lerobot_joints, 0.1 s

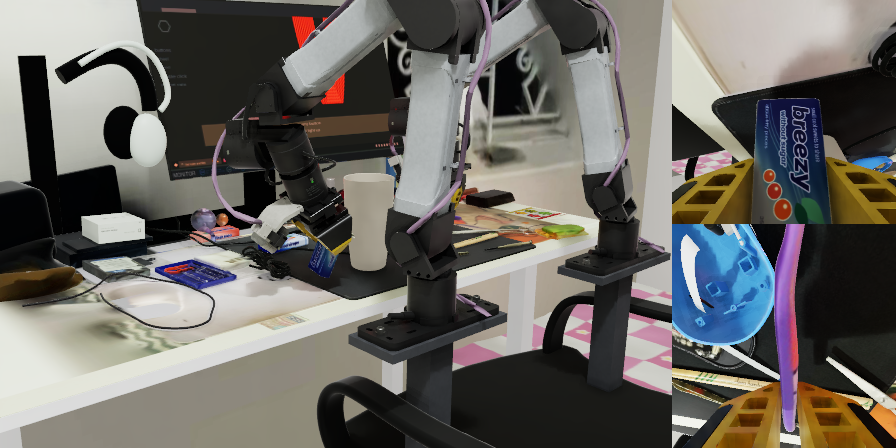R joints 19 103 69 -58 -2 4, 289 -114 56, -4 2 -100, 25 -97 -3, 10. L joints 18 84 48 -59 26 -63, 219 213 73, 6 -44 -90, 98 -12 13, 42. Camera -611 876 366, 75 -61 -24, -63 -77 0
{"right_j1.pos": 19.0, "right_j2.pos": 103.2, "right_j3.pos": 69.2, "right_j4.pos": -58.1, "right_j5.pos": -2.0, "right_j6.pos": 4.3, "right_grip.pos": 10, "left_j1.pos": 17.8, "left_j2.pos": 83.6, "left_j3.pos": 48.4, "left_j4.pos": -59.4, "left_j5.pos": 26.0, "left_j6.pos": -62.8, "left_grip.pos": 44}

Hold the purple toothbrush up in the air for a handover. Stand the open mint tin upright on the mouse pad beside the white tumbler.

{"right_j1.pos": 19.0, "right_j2.pos": 103.2, "right_j3.pos": 69.2, "right_j4.pos": -58.1, "right_j5.pos": -2.0, "right_j6.pos": 4.3, "right_grip.pos": 0, "left_j1.pos": 20.6, "left_j2.pos": 88.3, "left_j3.pos": 44.7, "left_j4.pos": -61.9, "left_j5.pos": 40.2, "left_j6.pos": -63.3, "left_grip.pos": 41}
